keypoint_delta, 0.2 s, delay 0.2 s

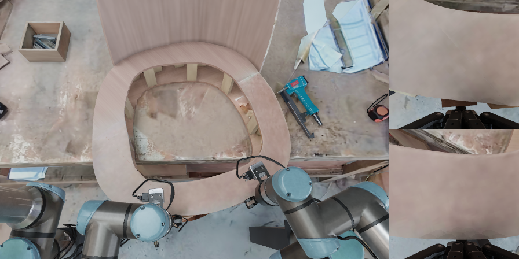R 228 863 78, 1 100 -2, 89 0 45, 0. L -81 872 1, 0 100 0, 100 0 9, 0. Camera 999, 2 94 35, 100 -2 0

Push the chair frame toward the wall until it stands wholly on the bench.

R498497513499501501499501501 L498499512506499500497499499
